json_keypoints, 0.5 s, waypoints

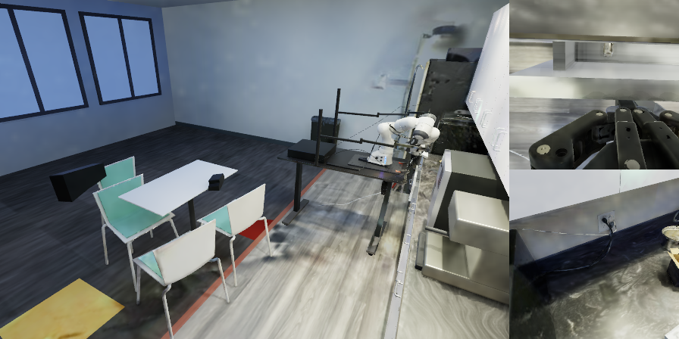R 265 187 -59, 12 0 -99, -1 -100 0, 1. Camera 162 -2722 1048, -46 78 -41, 86 51 0
{"arm": {"points": [250.1, 187.2, 60.6, 264.7, 197.5, -58.5, 264.6, 176.7, -58.5]}}

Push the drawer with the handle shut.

{"arm": {"points": [275.2, 191.7, 51.4, 303.9, 201.5, -65.1, 303.4, 181.2, -65.2]}}
